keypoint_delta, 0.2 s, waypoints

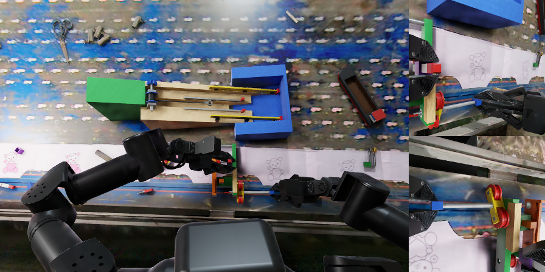R 171 1080 63, -51 86 0, 1 1 100, 12. L 19 1027 154, 70 71 -8, -1 -10 -99, 19. Camera 1102, -7 97 24, 100 7 0

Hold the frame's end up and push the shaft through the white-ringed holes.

R495499500500500511500500488 L500500500500502515500498485
